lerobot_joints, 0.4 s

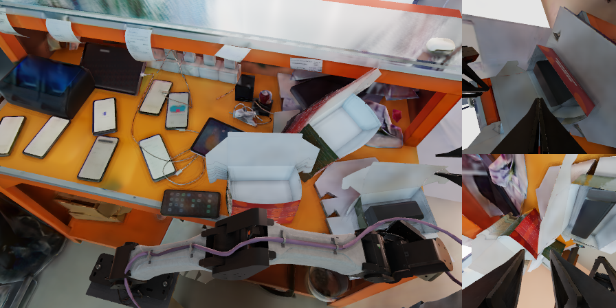R joints -27 103 92 -72 -45 46, 370 -366 224, 39 59 -71, -81 -14 -57, 37. L joints -78 149 130 -23 -37 63, 231 -309 130, 71 -47 -52, -43 29 -85, 0. Camera -97 37 812, 54 12 -83, 22 -97 0
{"right_j1.pos": -26.9, "right_j2.pos": 103.2, "right_j3.pos": 91.9, "right_j4.pos": -71.9, "right_j5.pos": -44.8, "right_j6.pos": 45.8, "right_grip.pos": 41, "left_j1.pos": -78.3, "left_j2.pos": 148.6, "left_j3.pos": 130.1, "left_j4.pos": -22.5, "left_j5.pos": -37.4, "left_j6.pos": 62.5, "left_grip.pos": 0}

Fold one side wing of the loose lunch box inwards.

{"right_j1.pos": -27.1, "right_j2.pos": 103.5, "right_j3.pos": 92.2, "right_j4.pos": -72.1, "right_j5.pos": -45.5, "right_j6.pos": 45.2, "right_grip.pos": 40, "left_j1.pos": -78.0, "left_j2.pos": 150.6, "left_j3.pos": 130.4, "left_j4.pos": -22.0, "left_j5.pos": -37.3, "left_j6.pos": 62.6, "left_grip.pos": 0}
